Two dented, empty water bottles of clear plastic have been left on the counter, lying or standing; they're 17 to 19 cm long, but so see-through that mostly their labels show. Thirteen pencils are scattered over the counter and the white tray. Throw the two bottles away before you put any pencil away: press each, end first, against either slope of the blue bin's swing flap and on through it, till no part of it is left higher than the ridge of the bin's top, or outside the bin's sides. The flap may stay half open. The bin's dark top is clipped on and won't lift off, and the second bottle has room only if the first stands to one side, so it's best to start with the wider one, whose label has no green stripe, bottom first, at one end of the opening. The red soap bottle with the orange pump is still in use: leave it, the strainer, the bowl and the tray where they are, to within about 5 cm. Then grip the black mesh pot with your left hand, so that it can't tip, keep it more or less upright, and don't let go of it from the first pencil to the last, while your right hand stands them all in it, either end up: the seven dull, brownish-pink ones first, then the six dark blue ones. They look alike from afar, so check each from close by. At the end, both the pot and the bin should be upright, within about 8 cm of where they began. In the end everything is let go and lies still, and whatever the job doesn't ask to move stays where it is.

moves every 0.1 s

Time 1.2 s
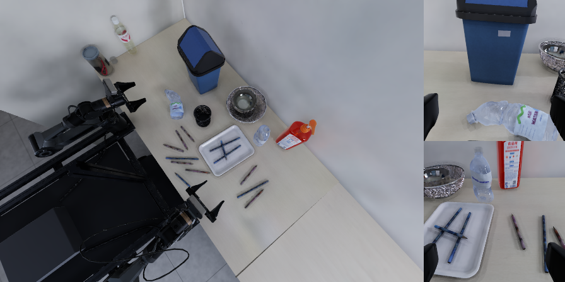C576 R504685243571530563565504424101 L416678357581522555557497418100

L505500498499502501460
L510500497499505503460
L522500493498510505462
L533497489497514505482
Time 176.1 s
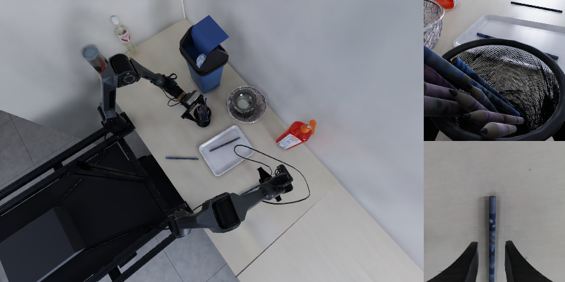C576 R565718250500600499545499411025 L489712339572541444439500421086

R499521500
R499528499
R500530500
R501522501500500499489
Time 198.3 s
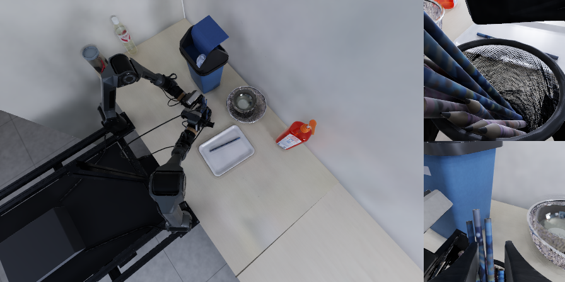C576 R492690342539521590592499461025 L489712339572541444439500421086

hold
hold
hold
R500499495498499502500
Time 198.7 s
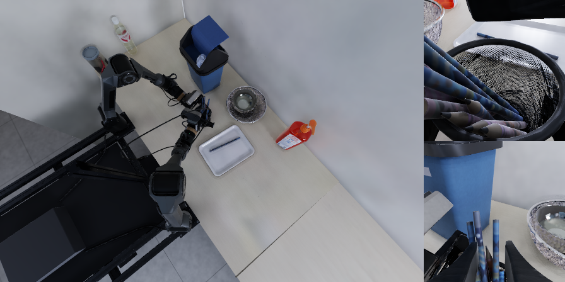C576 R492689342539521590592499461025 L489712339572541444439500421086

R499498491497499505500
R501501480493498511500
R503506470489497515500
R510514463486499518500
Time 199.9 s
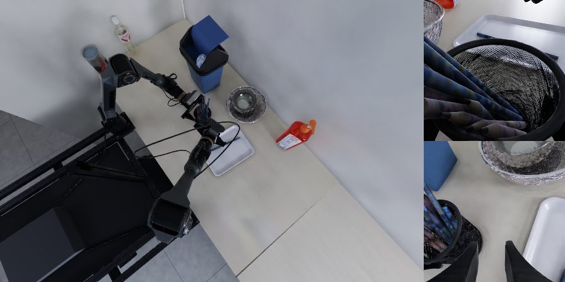C576 R504697318523569569579528445025 L489712339572541444439500421086

R522522480482510517500
R521526480480511516500
R521529479479510515500
R519530479479510515500
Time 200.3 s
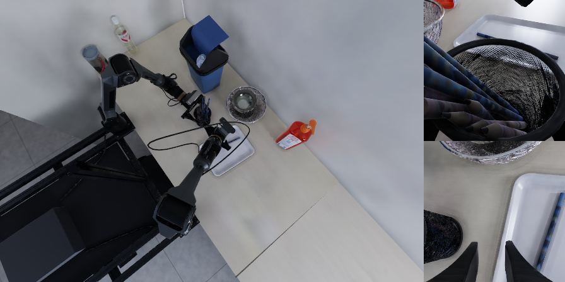C576 R511702313518583553567529432025 L489712339572541444439500421086

R518529480478510514500
R517528481478510514500
R516527482478511513500
R511521485484508509500
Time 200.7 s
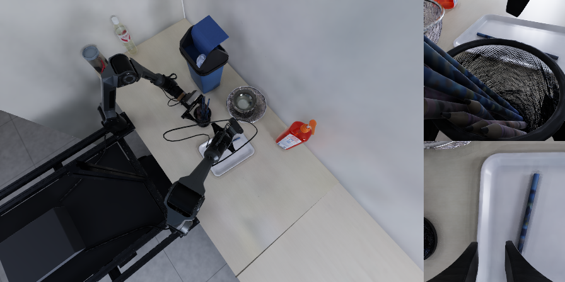C576 R516708309510594533556522420025 L489712339572541444439500421086

R508520486484507508500
R507519487485506507500
R508519488485506507500
R506516488488505505500
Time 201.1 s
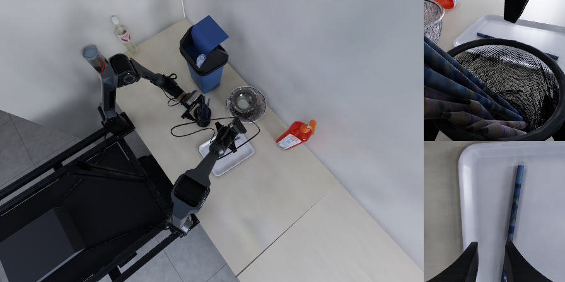C576 R519711308506598521551515415025 L489712339572541444439500421086

R504515489488505505500
R504515490487505505500
R504516490486506505500
R503515490487505505500
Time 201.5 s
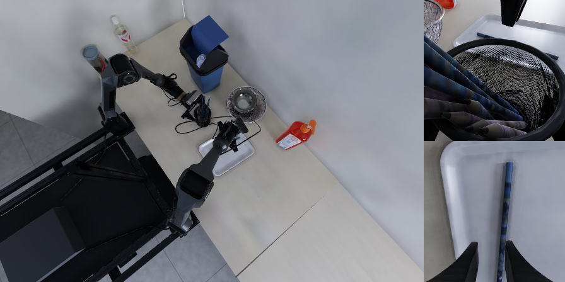C576 R520714307503599510546508412025 L489712339572541444439500421086

R501514490488504504500
R501513490489504504500
R500511491491503503500
R500509492493502502500
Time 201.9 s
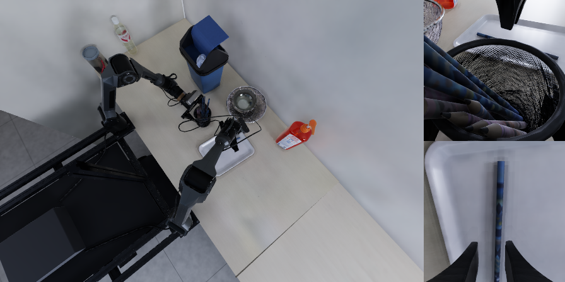C576 R521715306501600503543502410025 L489712339572541444439500421086

R499508492495501502500
R499507493496501502500
R499507493496501502500
R499507493496501502500
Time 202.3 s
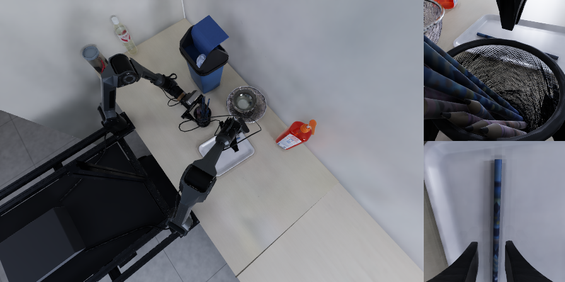C576 R521716305501600501543501410025 L489712339572541444439500421086

R499506495497501501500
R500504497
R500502498
hold
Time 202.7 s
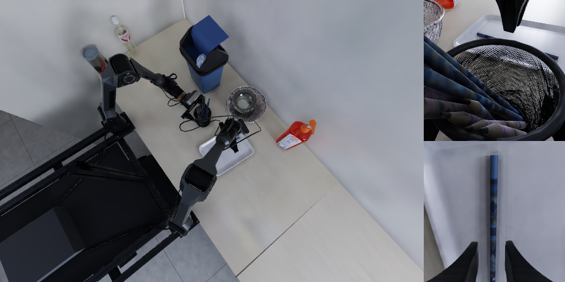C576 R521717305500600500542500409025 L489712339572541444439500421086

hold
R500511499
R500521499
R500528499
R500530500
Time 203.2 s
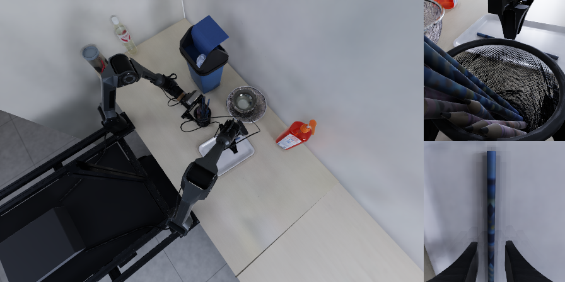C576 R520723304500600498542499409025 L489712339572541444439500421086

R501522501501500500489
R501514501501500500489
R501507501501500500494
R500503501
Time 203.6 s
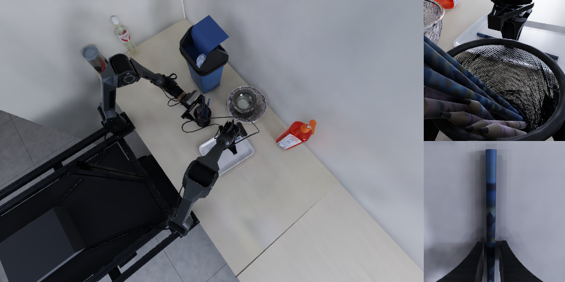C576 R520727304500600498542499409015 L489712339572541444439500421086

R500503500
R500503500
R500502500
R500502500
R500502500501500500485
R500502500501500500485
